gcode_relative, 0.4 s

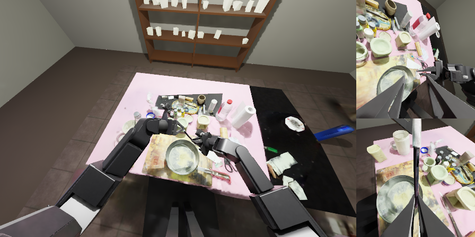R 401 -63 209, 39 66 -65, 86 -51 0, 6. L 440 19 296, 23 -74 -64, -38 -67 64, 44. Base. Camera 219 24 776, 50 0 -87, 0 -100 0

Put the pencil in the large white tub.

T1 G91 G1 X1.0 Y1.1 Z1.5 A-0.1 B-0.1 C0.0 S0.0
T2 G91 G1 X0.4 Y-4.8 Z-1.5 A-0.2 B-0.3 C-0.8 S0.0
